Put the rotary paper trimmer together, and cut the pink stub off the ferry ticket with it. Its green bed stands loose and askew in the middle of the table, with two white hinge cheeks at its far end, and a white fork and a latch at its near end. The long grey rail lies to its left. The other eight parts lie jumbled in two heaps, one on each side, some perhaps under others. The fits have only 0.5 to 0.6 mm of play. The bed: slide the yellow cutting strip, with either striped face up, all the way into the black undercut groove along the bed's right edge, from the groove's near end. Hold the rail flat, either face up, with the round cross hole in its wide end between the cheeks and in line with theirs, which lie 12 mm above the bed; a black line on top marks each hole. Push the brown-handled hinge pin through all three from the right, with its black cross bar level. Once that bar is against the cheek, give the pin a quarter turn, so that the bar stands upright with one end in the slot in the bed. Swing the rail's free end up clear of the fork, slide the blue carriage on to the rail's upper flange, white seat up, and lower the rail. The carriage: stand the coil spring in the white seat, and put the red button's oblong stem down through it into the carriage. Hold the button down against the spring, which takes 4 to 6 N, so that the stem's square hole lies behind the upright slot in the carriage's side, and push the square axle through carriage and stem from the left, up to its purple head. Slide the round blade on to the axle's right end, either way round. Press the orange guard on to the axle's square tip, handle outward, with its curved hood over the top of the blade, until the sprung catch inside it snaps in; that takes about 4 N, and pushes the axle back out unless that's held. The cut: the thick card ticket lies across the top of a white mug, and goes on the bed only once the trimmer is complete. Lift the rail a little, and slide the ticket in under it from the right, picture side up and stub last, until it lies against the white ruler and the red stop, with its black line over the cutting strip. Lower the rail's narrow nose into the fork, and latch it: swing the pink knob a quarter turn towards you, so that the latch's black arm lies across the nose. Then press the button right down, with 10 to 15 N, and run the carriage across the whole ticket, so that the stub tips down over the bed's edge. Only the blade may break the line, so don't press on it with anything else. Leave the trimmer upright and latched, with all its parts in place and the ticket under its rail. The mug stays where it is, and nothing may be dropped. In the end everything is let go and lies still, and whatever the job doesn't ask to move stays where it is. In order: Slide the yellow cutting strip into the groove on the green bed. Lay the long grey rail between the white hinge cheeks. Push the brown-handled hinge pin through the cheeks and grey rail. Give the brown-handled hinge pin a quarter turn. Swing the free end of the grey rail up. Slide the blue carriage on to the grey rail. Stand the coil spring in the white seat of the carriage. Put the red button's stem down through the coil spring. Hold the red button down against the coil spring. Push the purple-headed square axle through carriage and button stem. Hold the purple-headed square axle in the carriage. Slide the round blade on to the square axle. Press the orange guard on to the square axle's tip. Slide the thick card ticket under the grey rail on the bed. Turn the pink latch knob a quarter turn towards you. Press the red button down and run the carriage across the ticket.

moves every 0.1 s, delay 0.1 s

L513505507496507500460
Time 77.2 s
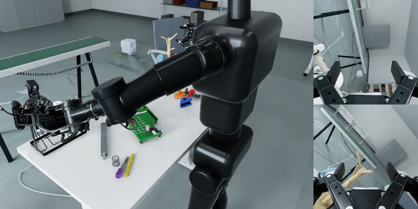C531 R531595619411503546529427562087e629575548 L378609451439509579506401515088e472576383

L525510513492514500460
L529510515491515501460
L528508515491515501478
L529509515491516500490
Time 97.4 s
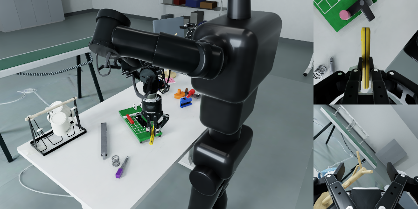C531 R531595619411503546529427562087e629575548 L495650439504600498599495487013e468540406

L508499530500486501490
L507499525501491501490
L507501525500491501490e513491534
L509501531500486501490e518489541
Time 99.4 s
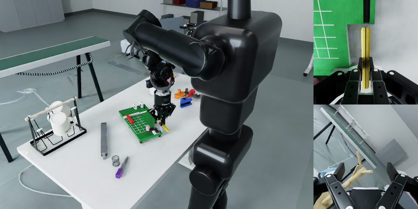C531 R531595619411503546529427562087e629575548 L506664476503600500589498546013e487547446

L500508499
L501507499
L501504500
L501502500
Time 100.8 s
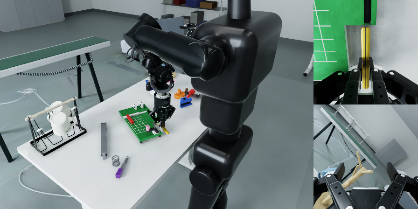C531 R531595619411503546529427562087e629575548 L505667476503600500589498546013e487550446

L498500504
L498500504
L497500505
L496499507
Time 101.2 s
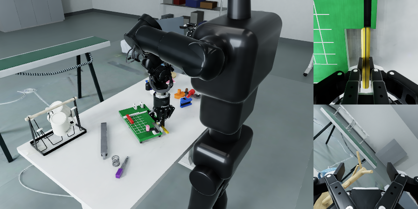C531 R531595619411503546529427562087e629575548 L505667477503600499589498546014e488551447

L494499509
L496499505
L496500505
L495500506
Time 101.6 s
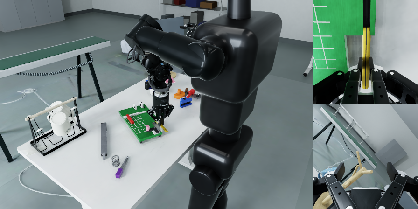C531 R531595619411503546529427562087e629575548 L504667479503600500589497546014e488551447

L496500505
L496499505
L495499506e498505498
L495500506e497505498
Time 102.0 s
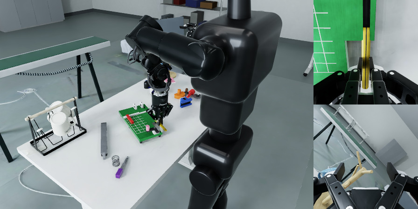C531 R531595619411503546529427562087e629575548 L503667482503600500589497546014e488552447

L495500505
L495499506
L495499506
L495500506
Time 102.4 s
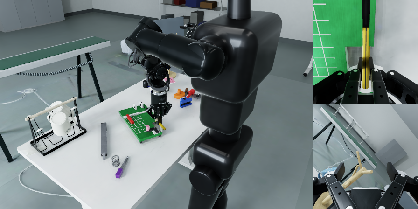C531 R531595619411503546529427562087e629575548 L502667484503600499589497546014e488553447

L494500506
L495499505
L496499503
L497499502
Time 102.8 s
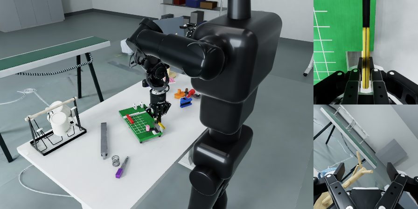C531 R531595619411503546529427562087e629575548 L501667485503600500589497546014e489554448

L497499502
L497499501
L497499501
L498500501
L498500501
hold
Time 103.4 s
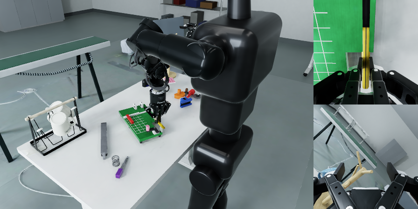C531 R531595619411503546529427562087e629575548 L501667486503600500589497546014e489554448

hold
hold
L499500500500500500514
L499500500500500500511
L501500499500500500506
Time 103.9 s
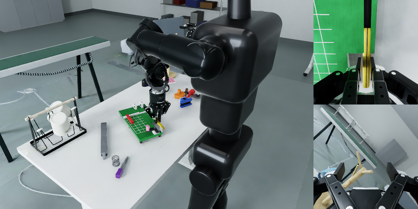C531 R531595619411503546529427562087e629575548 L500667486503600500589498546021e489554448

L502500499
L502500499
hold
L509502487504500500500
L515503477507500501500
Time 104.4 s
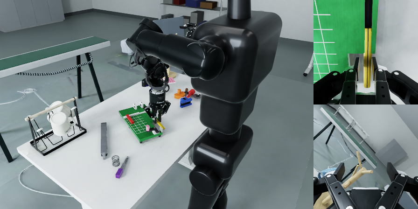C531 R531595619411503546529427562087e629575548 L501667485502600502588497547024e488554447

L516503472506500501500
L509501483504500500500
L508501486503500500500
L507501488504500501500
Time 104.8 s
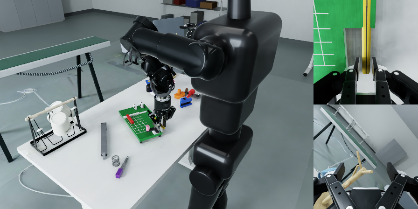C531 R531595619411503546529427562087e629575548 L505668477501600510588495546024e484552444

L509502486502501501500
L507502488502500500500
L507502488501500500500
L507503486500500500500
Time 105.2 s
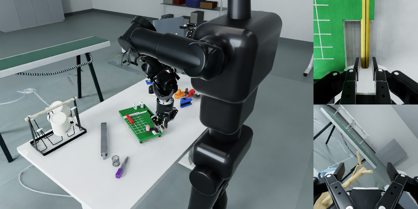C531 R531595619411503546529427562087e629575548 L507668475499599516588493546024e483551442

L508504484
L508505483499500499500
L505504487
L502502492
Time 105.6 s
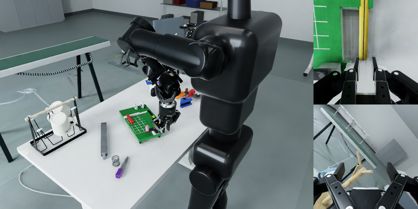C531 R531595619411503546529427562087e629575548 L510669470499598517589492546024e482552442

L501501495500500500482
L500501497500500500482
L500501499500500500491
hold
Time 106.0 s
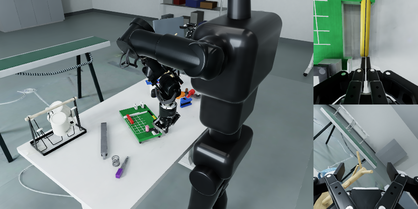C531 R531595619411503546529427562087e629575548 L510669469499598518588492546003e482552441

hold
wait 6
L499499502
L499498503
L498497504
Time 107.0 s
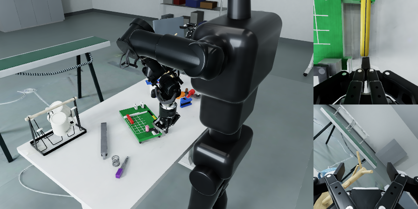C531 R531595619411503546529427562087e629575548 L510669469500598517589492546003e482552441

L497496505
L497496506
L497496506
L496497506
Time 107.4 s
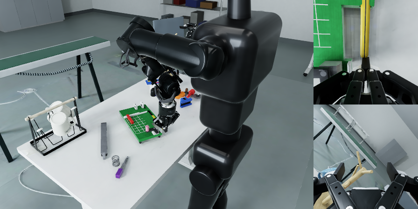C531 R531595619411503546529427562087e629575548 L509668470500599517589492546003e482552441

L496498507
L496498509
L496498509
L497499507
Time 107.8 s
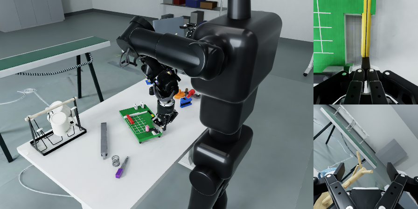C531 R531595619411503546529427562087e629575548 L507668472499599517588493546003e482551441

L498499507
L498499508
L498499507
L498499507
